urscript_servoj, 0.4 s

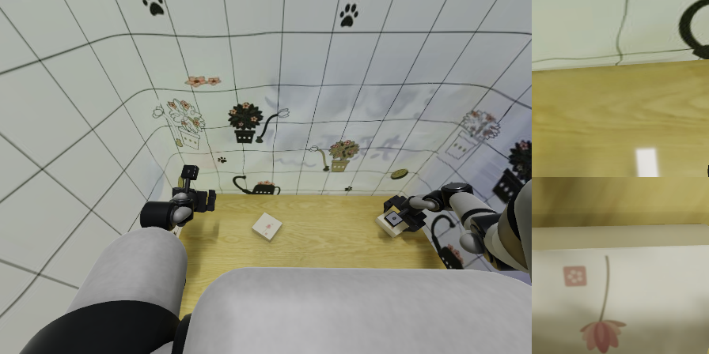R joints -22 36 2 -44 -83 -53 -43, 465 -461 38, 8 3 -100, 87 49 8, 88. L joints 29 28 21 -142 23 61 -10, 469 286 181, 74 -8 -66, -10 -100 2, 89. Torso joints 704. Base. Camera 63 58 704, 69 1 -72, 1 -100 0
servoj([-0.3822, 0.6207, 0.0401, -0.7656, -1.4572, -0.9220, -0.7542]) # right
rq_move(5) # right
servoj([0.5077, 0.4811, 0.3644, -2.4854, 0.3957, 1.0614, -0.1740]) # left
rq_move(3) # left
set_torso([0.704])
set_base([0.000, 0.000, 0.0000])

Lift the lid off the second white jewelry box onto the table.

servoj([-0.4351, 0.5542, 0.1002, -0.7231, -1.5226, -0.9415, -0.8692]) # right
rq_move(0) # right
servoj([0.4954, 0.4811, 0.3880, -2.5163, 0.4074, 1.1108, -0.1740]) # left
set_torso([0.688])
set_base([0.000, 0.000, 0.0001])
